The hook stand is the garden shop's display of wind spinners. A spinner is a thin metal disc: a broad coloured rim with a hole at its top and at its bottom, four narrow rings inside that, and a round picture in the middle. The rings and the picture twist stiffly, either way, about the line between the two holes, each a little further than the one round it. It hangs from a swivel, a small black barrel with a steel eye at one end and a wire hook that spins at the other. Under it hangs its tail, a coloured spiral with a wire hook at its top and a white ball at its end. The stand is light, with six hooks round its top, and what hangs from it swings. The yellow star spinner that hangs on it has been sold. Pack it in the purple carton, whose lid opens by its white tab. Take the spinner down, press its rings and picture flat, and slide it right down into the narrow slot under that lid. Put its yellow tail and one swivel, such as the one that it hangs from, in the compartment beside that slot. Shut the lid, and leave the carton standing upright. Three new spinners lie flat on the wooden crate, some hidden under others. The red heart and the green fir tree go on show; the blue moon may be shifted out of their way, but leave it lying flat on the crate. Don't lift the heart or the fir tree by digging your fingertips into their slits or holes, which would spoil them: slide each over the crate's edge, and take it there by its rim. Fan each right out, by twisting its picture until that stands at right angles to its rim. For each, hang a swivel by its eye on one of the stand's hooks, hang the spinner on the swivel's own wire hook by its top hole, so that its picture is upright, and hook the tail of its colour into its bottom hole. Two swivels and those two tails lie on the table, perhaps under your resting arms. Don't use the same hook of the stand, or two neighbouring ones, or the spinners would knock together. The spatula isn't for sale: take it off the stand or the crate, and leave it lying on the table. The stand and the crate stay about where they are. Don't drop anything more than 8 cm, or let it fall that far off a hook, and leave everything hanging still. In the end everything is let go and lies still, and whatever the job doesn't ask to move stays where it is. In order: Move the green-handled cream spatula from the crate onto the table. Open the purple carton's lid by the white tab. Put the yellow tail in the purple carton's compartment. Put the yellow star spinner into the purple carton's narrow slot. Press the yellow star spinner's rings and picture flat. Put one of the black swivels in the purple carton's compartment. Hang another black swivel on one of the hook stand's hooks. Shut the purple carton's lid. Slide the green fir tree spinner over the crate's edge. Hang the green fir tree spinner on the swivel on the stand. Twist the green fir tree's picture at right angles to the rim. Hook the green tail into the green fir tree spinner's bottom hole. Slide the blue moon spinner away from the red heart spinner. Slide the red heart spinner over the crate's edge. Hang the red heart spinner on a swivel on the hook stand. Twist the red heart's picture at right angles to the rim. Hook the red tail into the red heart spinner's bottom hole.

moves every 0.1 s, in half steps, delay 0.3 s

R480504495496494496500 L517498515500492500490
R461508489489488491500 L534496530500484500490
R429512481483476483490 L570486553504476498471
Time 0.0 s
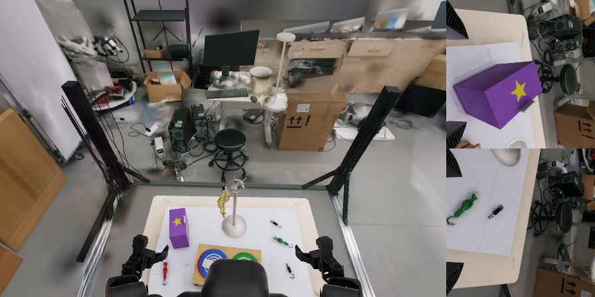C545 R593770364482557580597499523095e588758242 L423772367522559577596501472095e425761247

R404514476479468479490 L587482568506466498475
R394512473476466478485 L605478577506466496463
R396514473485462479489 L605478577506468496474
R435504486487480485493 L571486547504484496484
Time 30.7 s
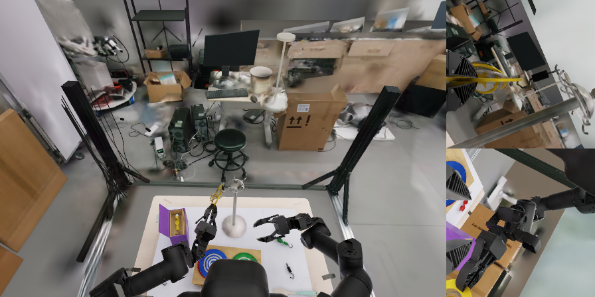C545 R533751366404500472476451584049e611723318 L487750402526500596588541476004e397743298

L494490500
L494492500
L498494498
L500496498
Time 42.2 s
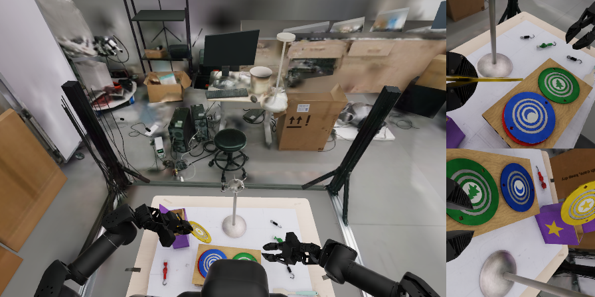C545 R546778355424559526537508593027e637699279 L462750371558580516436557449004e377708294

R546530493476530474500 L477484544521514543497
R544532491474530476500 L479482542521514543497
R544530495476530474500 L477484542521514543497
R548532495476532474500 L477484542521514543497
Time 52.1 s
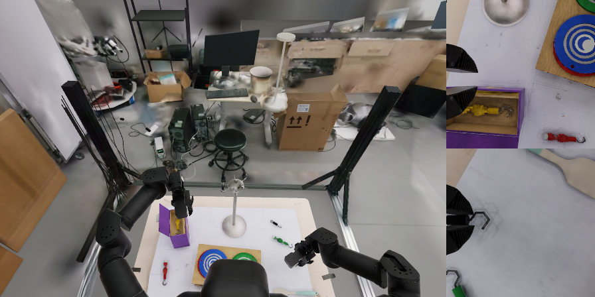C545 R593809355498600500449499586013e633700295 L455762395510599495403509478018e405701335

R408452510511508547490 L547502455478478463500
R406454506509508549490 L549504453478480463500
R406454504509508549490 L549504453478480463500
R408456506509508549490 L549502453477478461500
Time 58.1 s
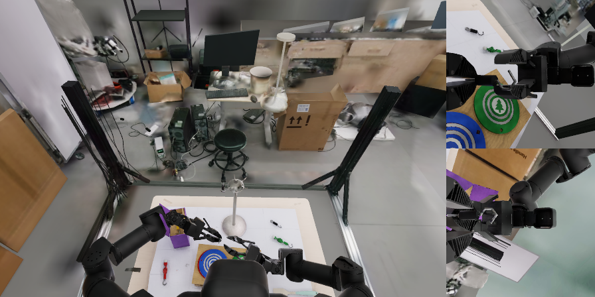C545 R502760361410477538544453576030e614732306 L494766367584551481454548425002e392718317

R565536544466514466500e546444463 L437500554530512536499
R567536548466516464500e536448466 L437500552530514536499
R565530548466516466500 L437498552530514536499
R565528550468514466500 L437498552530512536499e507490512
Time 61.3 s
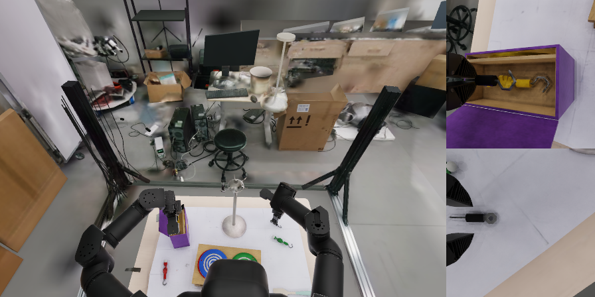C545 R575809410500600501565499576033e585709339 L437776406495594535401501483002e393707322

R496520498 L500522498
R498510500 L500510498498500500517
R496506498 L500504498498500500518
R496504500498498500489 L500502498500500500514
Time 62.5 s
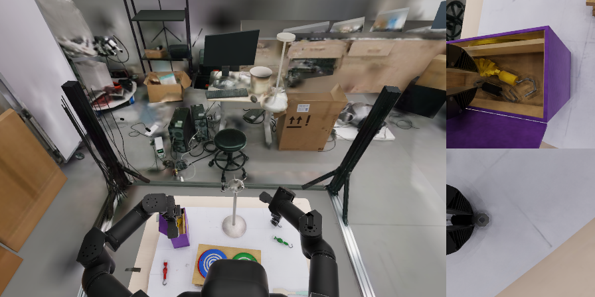C545 R575816410501600501566499575013e580714339 L435785405494594534402500483018e393710322

R498504496 L502466502
R498504496 L502452502
R498504496 L509442507
R498504496 L514442507
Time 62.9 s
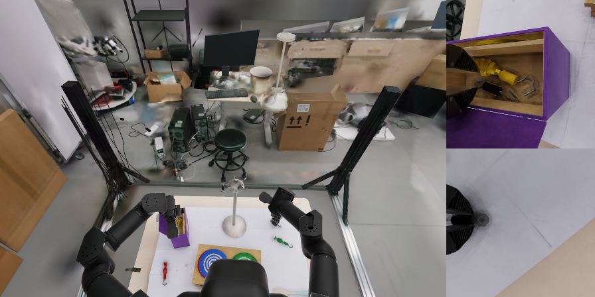C545 R575816410501600501567499575013e580714339 L435783405494594533402500482018e393709322

R498504498 L513462507
R498502498 L508486505
R498502498
R498504496
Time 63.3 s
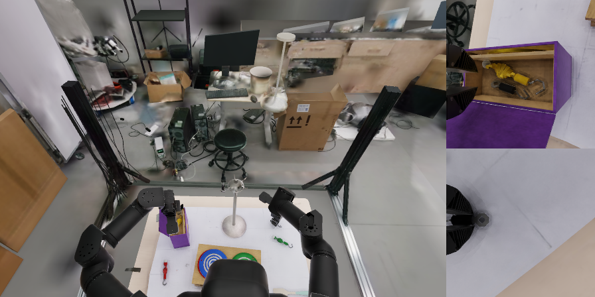C545 R575816410501600501567499575013e580714339 L437773405494594533402500482018e393706322

R498504496
R498502498
R498502498
R498504498
R498504498
R498502496
R498502496
R498504498
hold
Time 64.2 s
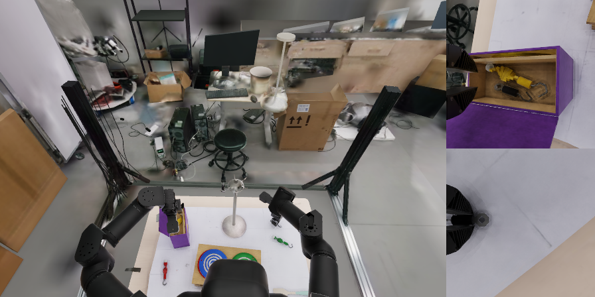C545 R575816410501600501567499574013e580714339 L437772405494594533402500482018e393706323

R498502498
R498502496
R498504496
R498504498
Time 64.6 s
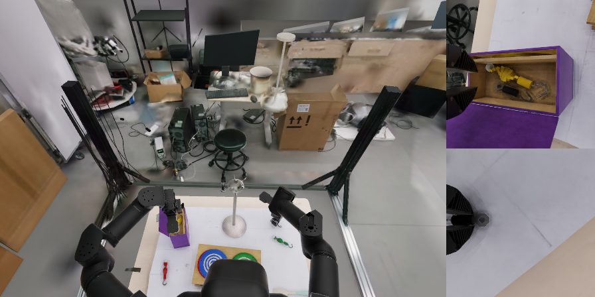C545 R575816410501600501567499574013e580714339 L437772405494594533402500482018e393706323

hold
R498502496
R498502496
R498504498
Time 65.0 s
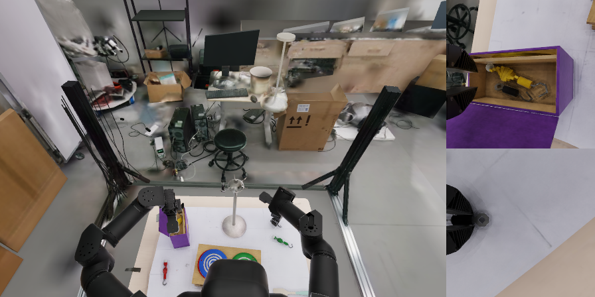C545 R575816410501600501567499574013e580714339 L437772405494594533402500482018e393706323

R498504498
R498502498
R498502496
R498504496
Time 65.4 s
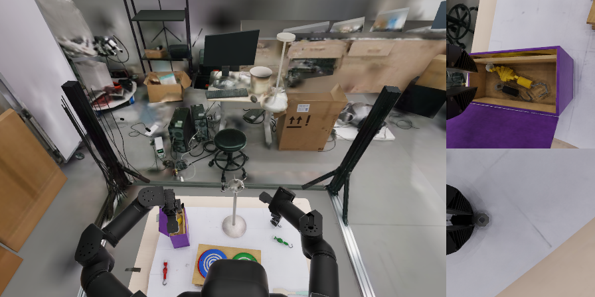C545 R575816410501600501567499574013e580714339 L437772405494594533402500482018e393706323

R498504498
hold
R498502498
R498502496
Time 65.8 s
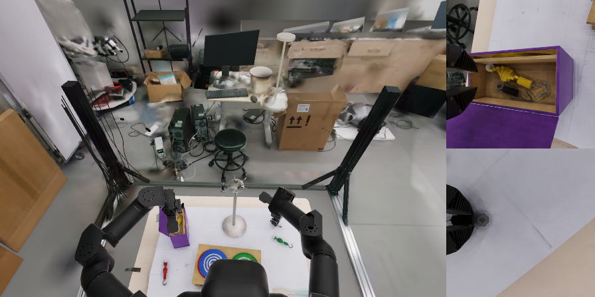C545 R575816410501600501567499575013e580714339 L437772405494594533402500482018e393706323

R498504496
R498504498
hold
R498502498
R498502496
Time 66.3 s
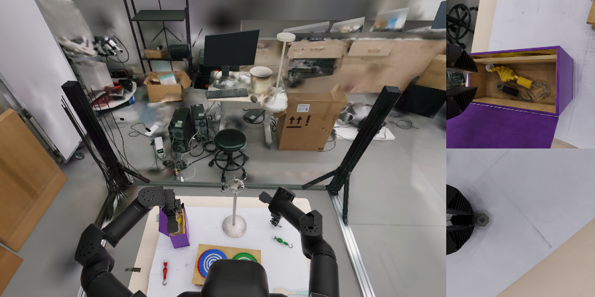C545 R575816410501600501567499575013e580714339 L437772405494594533402500482018e393706323

R498504496
R498504498
hold
R498502498
R498502496
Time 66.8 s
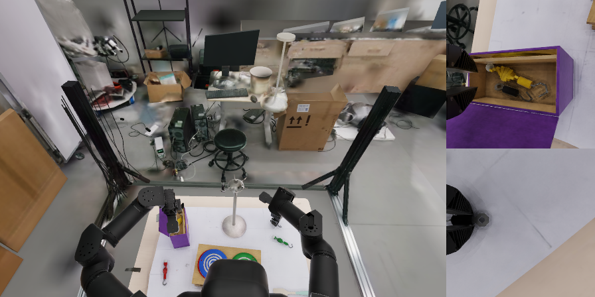C545 R575816410501600501567499575013e580714339 L437772405494594533402500482018e393706323

R498504496
R498504498
hold
R498502498
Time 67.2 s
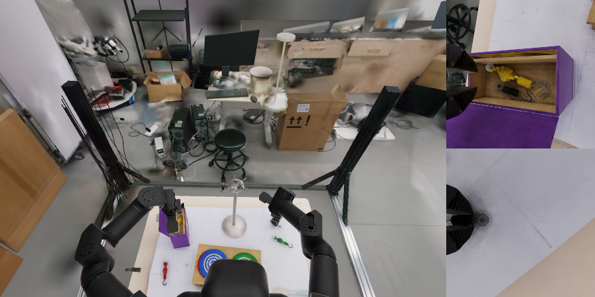C545 R575816410501600501567499575013e580714339 L437772405494594533402500482018e393706323

R498502496
R498504496
R498504498
hold
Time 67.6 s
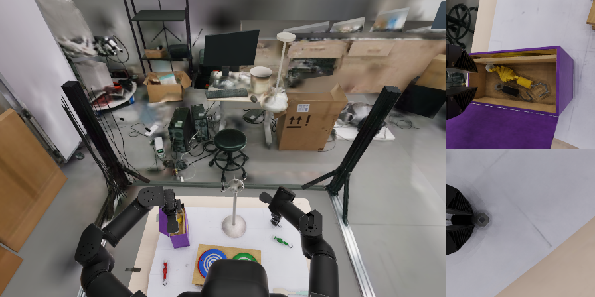C545 R575816410501600501567499574013e580714339 L437772405494594533402500482018e393706323

R498502498
R498502496
R498504496
R498504498
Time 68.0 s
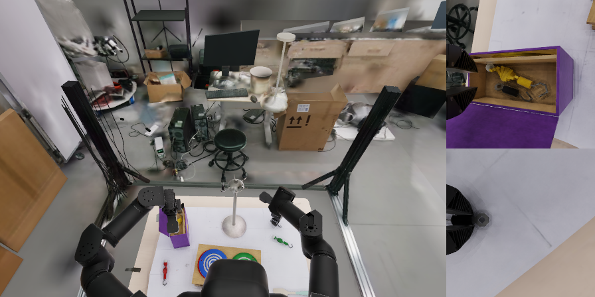C545 R575816410501600501567499574013e580714339 L437772405494594533402500482018e393706323

hold
R498502498
R498502496
R498504496
R498504498
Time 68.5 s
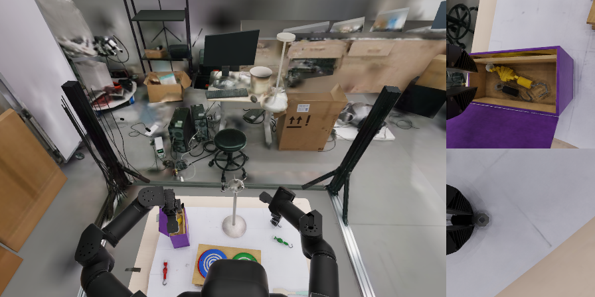C545 R575816410501600501567499574013e580714339 L437772405494594533402500482018e393706323

hold
R498502498
R498502496
R498504496
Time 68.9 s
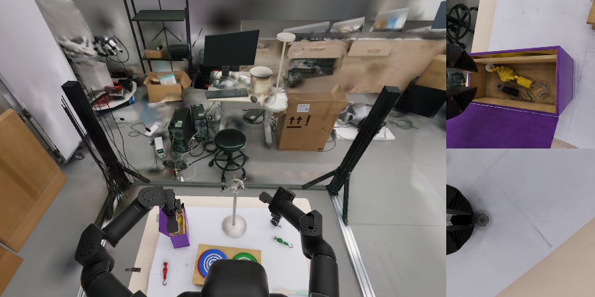C545 R575816410501600501567499574013e580714339 L437772405494594533402500482018e393706323

R498504498
hold
R498502498
R498502496
R498504496
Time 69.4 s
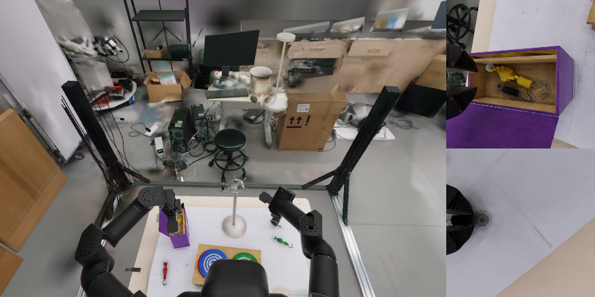C545 R575816410501600501567499574013e580714339 L437772405494594533402500482018e393706323

R498504498
R498502498
R498502496
R498504496
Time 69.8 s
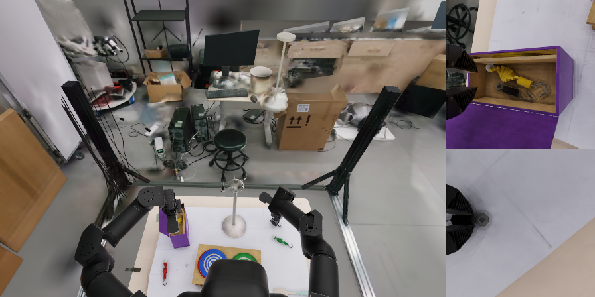C545 R575816410501600501567499574013e580714339 L437772405494594533402500482018e393706323

R498504498
hold
R498502498
R498502496
